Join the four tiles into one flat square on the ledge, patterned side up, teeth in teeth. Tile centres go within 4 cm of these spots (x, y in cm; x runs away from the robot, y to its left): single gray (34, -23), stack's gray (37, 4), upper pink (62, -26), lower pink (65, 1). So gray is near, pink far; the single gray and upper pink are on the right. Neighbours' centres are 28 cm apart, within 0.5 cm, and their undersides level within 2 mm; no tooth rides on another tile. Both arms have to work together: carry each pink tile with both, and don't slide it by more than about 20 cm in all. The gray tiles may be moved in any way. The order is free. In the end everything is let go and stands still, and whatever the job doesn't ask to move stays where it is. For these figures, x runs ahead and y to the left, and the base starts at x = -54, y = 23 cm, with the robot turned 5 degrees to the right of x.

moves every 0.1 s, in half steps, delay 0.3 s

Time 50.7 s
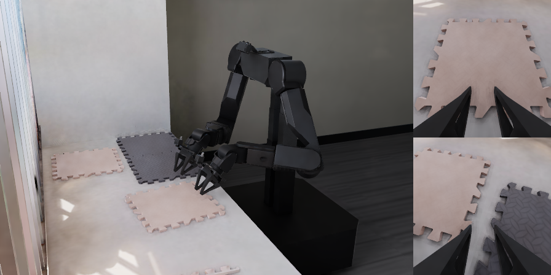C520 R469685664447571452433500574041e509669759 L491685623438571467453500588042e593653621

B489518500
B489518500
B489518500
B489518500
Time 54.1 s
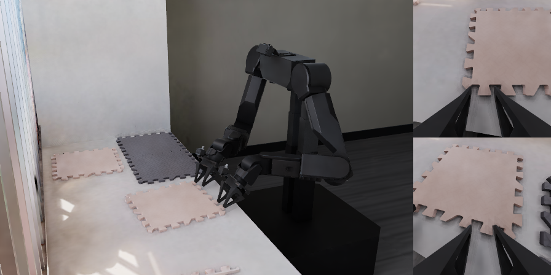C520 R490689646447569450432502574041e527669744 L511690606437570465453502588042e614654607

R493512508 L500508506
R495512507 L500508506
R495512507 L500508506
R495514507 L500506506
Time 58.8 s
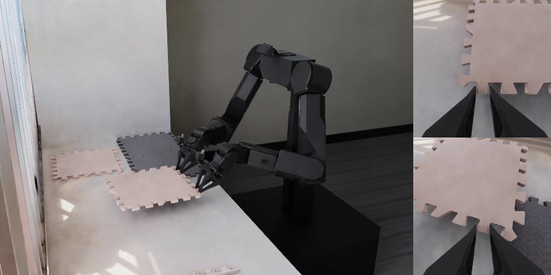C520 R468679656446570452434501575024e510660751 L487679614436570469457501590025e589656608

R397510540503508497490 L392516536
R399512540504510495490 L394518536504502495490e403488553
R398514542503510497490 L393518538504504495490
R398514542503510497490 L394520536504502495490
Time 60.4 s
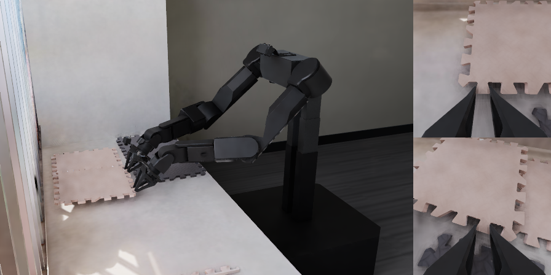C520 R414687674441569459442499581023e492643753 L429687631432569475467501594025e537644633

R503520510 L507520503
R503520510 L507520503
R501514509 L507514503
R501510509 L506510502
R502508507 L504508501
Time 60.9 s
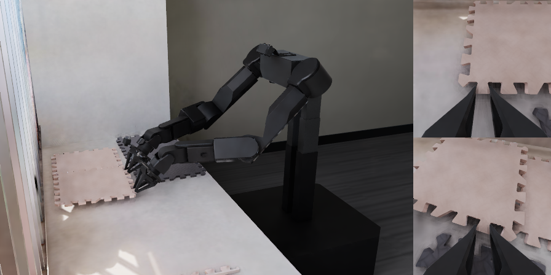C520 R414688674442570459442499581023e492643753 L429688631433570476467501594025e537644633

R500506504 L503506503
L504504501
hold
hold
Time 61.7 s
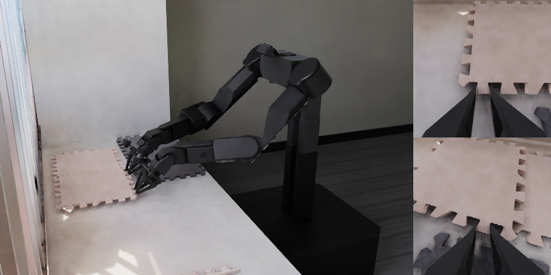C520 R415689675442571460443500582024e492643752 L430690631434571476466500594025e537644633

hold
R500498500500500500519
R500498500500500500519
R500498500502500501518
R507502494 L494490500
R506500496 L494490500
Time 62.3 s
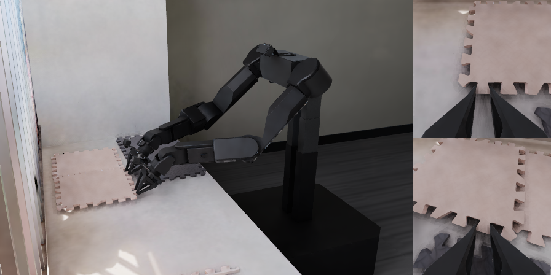C520 R414689675441570460444501583039e492643752 L431691632435572476465500594025e537645634

R503500497 L494490498
R503500497 L496490499
R503488497 L498494499
R501480498 L497494501
R500464494 L497496501
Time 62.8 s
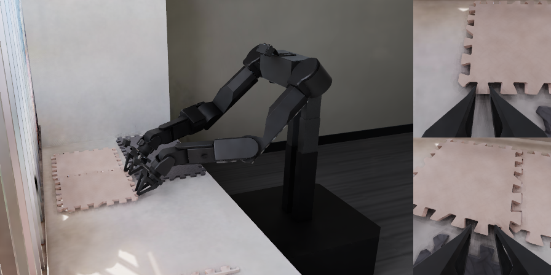C520 R414689675442571460444501583041e492643752 L431691632435572476465500594025e537645634

R498450493 L498496499
R490450509496500505500 L498494499
R483456523496504505500 L498494499
R468464561498512506500 L498494499
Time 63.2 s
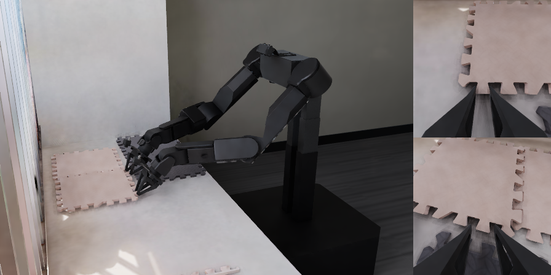C520 R416688675443573461444501583041e492643753 L431691632435572476465500594025e537645634

R459466585497518503500 L498496499
R455474601497522503500 L498496499
R461486603496522500500 L498496499
R470514596496520499500 L498496499
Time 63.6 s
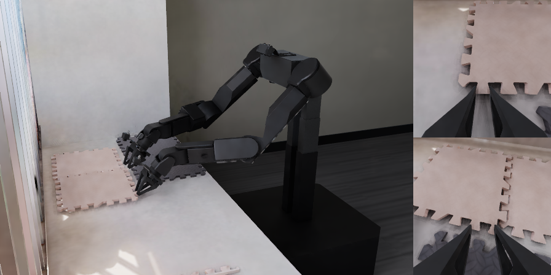C520 R411682684439571465449499586041e491642759 L431691632435572476465500594025e537645634

R469534597496520499500 L498496499
R477546577499516497500
R487554563501514496500
R498550533500508496500
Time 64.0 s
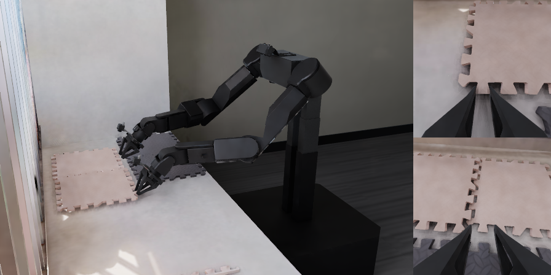C520 R403680700434570471460500592041e491642766 L431690631434572476465500594025e537645634

R504544517498504495500
R505532508
R506526507
R507524503
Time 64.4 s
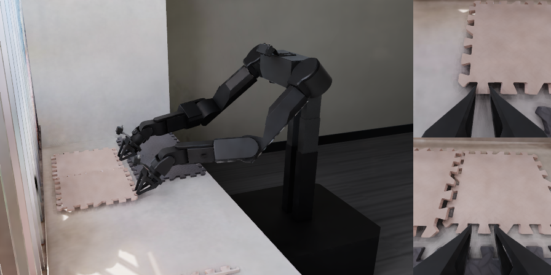C520 R400688710432569477467499594041e492643769 L431690631434571476465500594025e537645634

R509522499
R510518497
R508514495
R508512495
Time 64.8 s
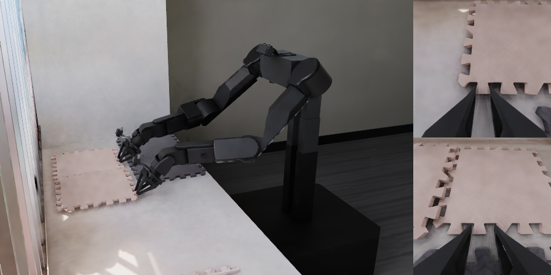C520 R399690711432569477467499594041e492643769 L431690631434572476465500594025e537645634

R508510495
R508508495
R508508495
R508506497
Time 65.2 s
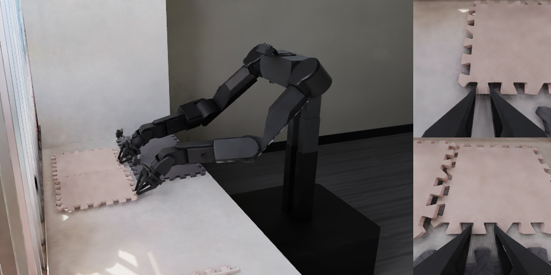C520 R399691711432570477467499595041e492643768 L431690631434571476465500594025e537645634

R503504497
hold
hold
R499496502
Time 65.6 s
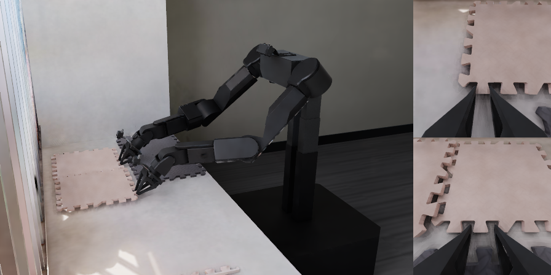C520 R400693711433570477468500595041e493644768 L431690631434571476465500594025e537645634

R499496502
R499496502
R499496502
R499496502
R499496502
hold
R501496498
R502494494
R500494494
R500494494
R500494494502498501460
R500494494500498500460
R500494496500498500473
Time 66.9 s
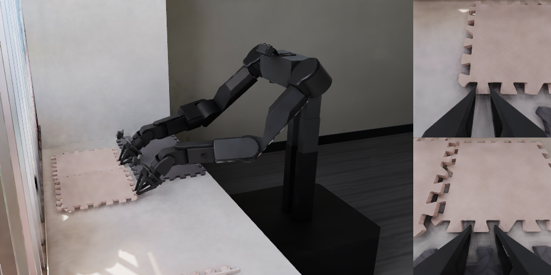C520 R400693711433571477468501595041e493644768 L431690631434571476465500594025e537645634

R500494496502498501477
R500494496502500501477
R500492496500500500477
R500494494 L500494500497500501490
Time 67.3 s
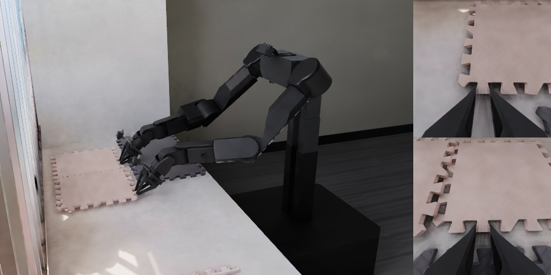C520 R400693711433571477468501595024e493644768 L431690631434571476465500594025e537645634

R500494496 L500492500
R500494496 L499484508
R500496496 L498476516
R500496496 L496488516500502500490
R500496496 L496504511501502496490
R499496497 L497510507503502493490
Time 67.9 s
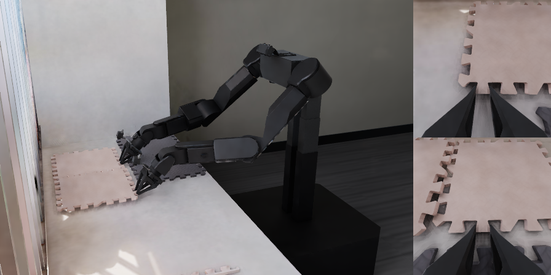C520 R401693711433571477468501595024e493644768 L431689632435572475464501593025e537644634

R499496497 L496506509503502493490
L498504510
R500496500 L498508510
L498510510
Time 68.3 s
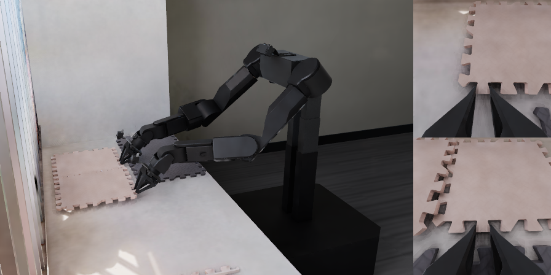C520 R401693711433571477468501595024e493644768 L430688631436573475465501594025e536643634

R500496500 L496510509
L496508509
L497508507
R498496499 L495508507
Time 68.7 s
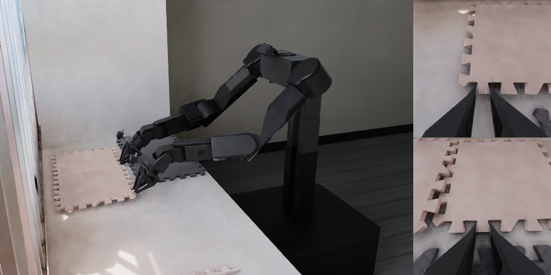C520 R401693711434571477468501595024e493644768 L429689631437573476466501594025e534642634

L496508505
L496506505
L498508506e489484502
L501508509e494490500
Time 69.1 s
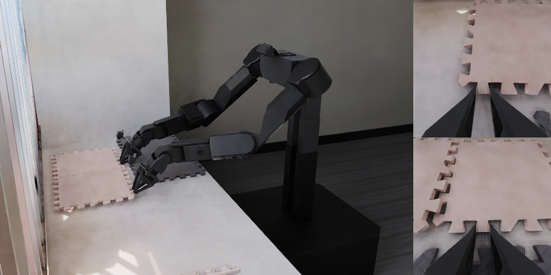C520 R401693711434571477468501595024e493644768 L428689631437574476466501594025e533641634

L505502504
L509504505
L512508509
L512508507
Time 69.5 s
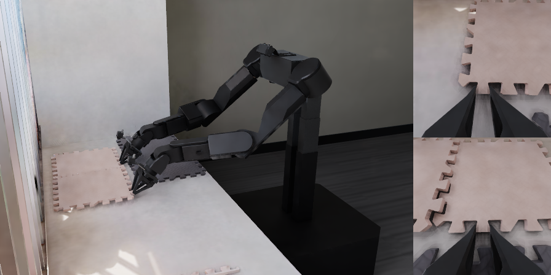C520 R401693711434571477468501595024e493644768 L427690632437574477466500594025e532639635

L514510508
L509512505
L501512503497502501490
L499514502
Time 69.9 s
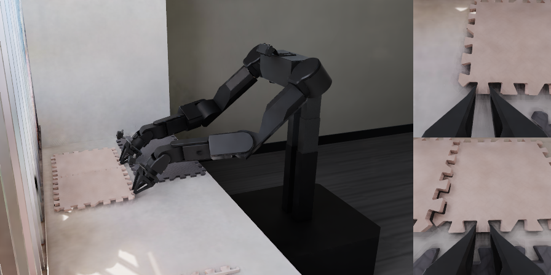C520 R401693710434571477468501595024e493644768 L428690632437574476465500594025e533640634

L499514502
L501512503
L503512503
L505512504
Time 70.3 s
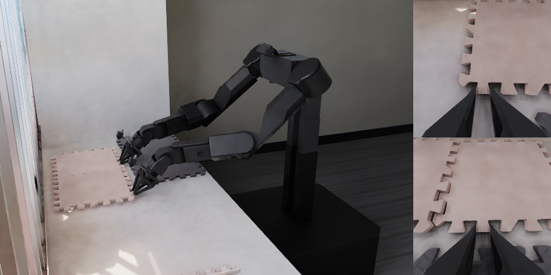C520 R401693710434571477468501595024e493644768 L428691632436573476466501594025e533640634

L505512504
L507512505
L507512505
L505510504
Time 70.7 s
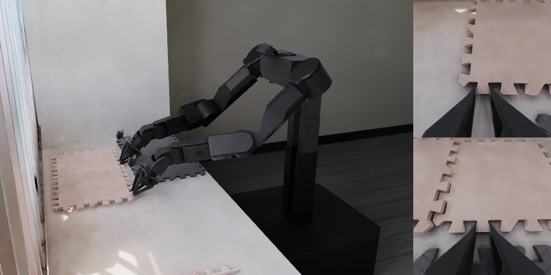C520 R401693710434571477468501595024e493644768 L427691632436573476466501594025e532640635

L503506503
L503506503
L503504503
L503504503
L503502503
L503502503
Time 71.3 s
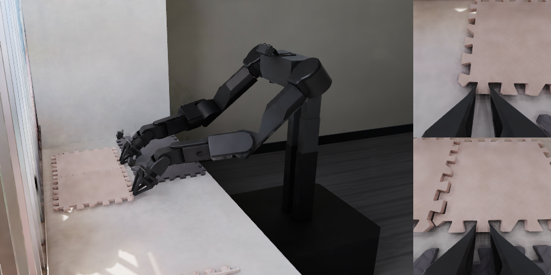C520 R401693710434571477468501595024e493644768 L427691632436573476466501594025e532640635

L503502503
L501502503
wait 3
R500500500 L502492501
R500504500 L500484500
L504480500497500501490
L508476497496498505490
L506474496497500507490
L506476490497500507490
L506478485495500507490
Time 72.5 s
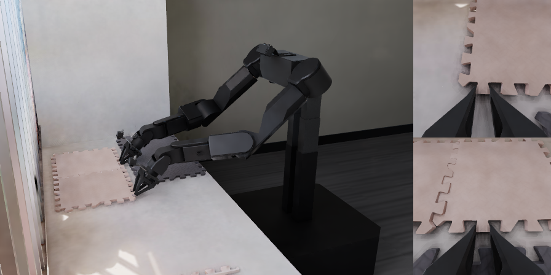C520 R401693710434571477467501595024e493644768 L429691633438574475464501593025e533641635

R500502506 L504478489495500507490
R499502508 L500482489496500505490
R499502508 L496486488
R500502506 L495486485
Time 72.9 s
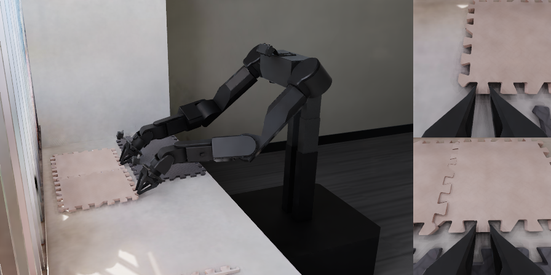C520 R401693709434571476467501594024e493644767 L431691634437573474463501593025e536643634

R500502506 L496486488
R500502506 L496486488
R500502504 L497486486
L497488486
L496488488
L498488489
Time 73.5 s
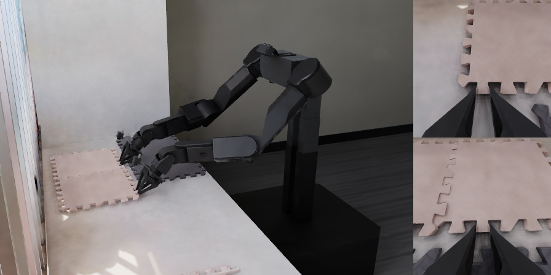C520 R401693709434571476467501594024e493644767 L431691634436573474464501593025e536644634

L497490490
L498492495
L498494499
L497496501
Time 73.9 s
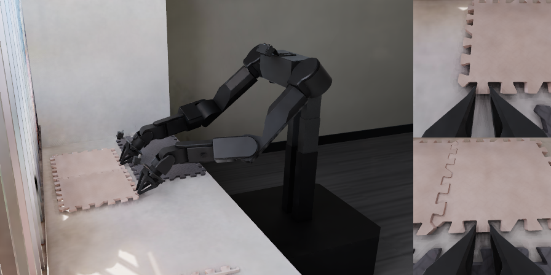C520 R401693709434571476467501594024e493644767 L432691632436572473464502593025e536644634

L497494501
L497496501
L497496501
L497496501
L497496501
L497496501
L497494501
L497494503
L499496502
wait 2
R500498500501500496490 L499498502504500501490
R500498500504500495490 L500498500
L509488505
L515480512
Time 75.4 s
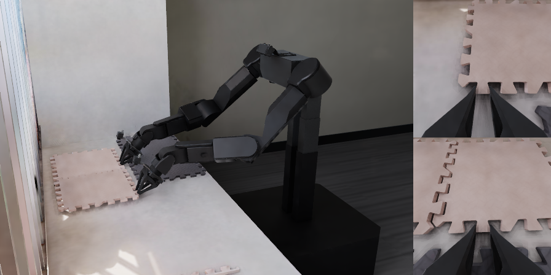C520 R401693709434571476467501594024e492644767 L431690632436572473464502593025e536644633

L511492511504500500490
L509518504505500493490
L509528499504500489490
L509524499504500491490
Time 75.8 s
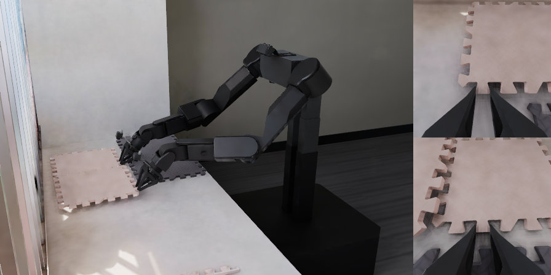C520 R401693710435572477468501595024e492643767 L431686634435571474464500593025e537644633

L502512501504500495490
L500512500
L500512500
L499514502
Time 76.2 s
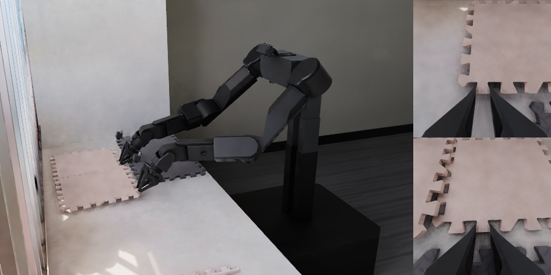C520 R400693710435572478468500595024e492643767 L432688633437574475464501593025e537643632

L499514504
L499512504504498495490
L499512504
L499514502
